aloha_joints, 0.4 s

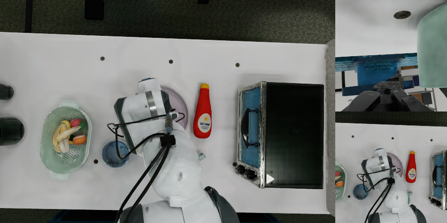R joints -4 56 12 -98 -16 79 9, 284 -17 73, -91 -28 -32, 26 -96 11, 44. Camera 504 28 935, 4 -2 -100, 2 -100 3
[-0.076, 0.971, 0.211, -1.714, -0.273, 1.380, 0.162, 0.52]

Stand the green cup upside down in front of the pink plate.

[-0.089, 0.962, 0.218, -1.727, -0.281, 1.386, 0.161, 0.53]
